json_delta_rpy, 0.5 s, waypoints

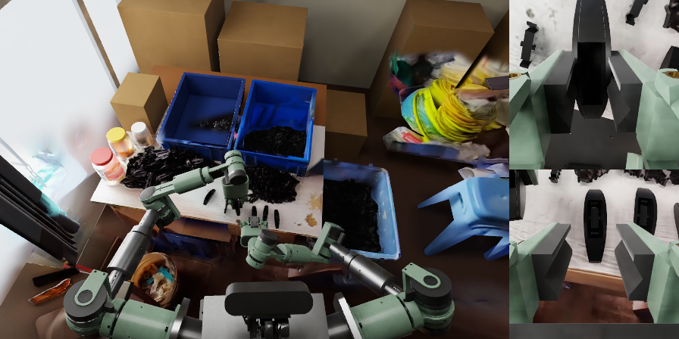R 400 9 56, 71 -1 -70, -1 -100 1, 30. L 476 79 51, -1 0 -100, 16 -99 0, 18. Camera -117 36 1188, 56 -3 -83, -2 -100 1

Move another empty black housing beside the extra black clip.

{"right": {"position": {"x": -0.6, "y": -0.5, "z": -2.4}, "rotation": {"roll": 0.2, "pitch": -0.2, "yaw": 0.0}, "grip": 0.42}, "left": {"position": {"x": -7.8, "y": -14.4, "z": -3.5}, "rotation": {"roll": -0.1, "pitch": -0.5, "yaw": 0.1}, "grip": 0.18}}
